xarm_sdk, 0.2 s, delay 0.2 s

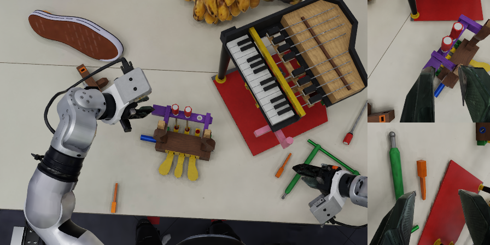R 234 -240 77, 34 58 -74, 45 59 67, 45. L 360 107 220, 29 -63 -72, -91 -42 0, 23. Camera 87 38 933, 31 0 -95, -2 -100 0
right.set_servo_cartesian([234.3, -240.4, 76.6, 137.9, -3.2, 146.0])
right.set_gripper_position(463)
left.set_servo_cartesian([360.1, 107.4, 220.1, -179.9, -44.2, -65.3])
left.set_gripper_position(241)

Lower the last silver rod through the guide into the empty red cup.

right.set_servo_cartesian([252.3, -290.5, 66.4, 145.9, 7.0, 141.1])
right.set_gripper_position(464)
left.set_servo_cartesian([360.1, 107.5, 220.1, -179.9, -44.1, -65.3])
left.set_gripper_position(237)
